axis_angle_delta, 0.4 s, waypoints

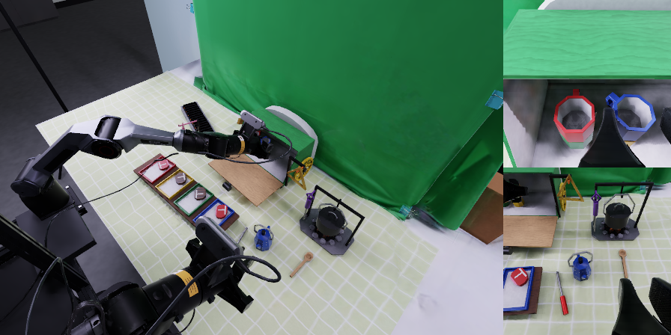R 251 -289 218, 83 2 -56, 3 -100 1, 20. L 585 -10 100, 85 1 -52, 1 -100 0, 44. Camera 125 -444 698, 45 48 -75, 74 -68 0

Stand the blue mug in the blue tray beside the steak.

right position: 0.1 -0.1 -0.3; rotation: -0.14 0.99 0.06 0.7; gripper: 2.0
left position: 0.4 0.6 -0.2; rotation: 0.18 0.90 0.39 0.6; gripper: 4.4
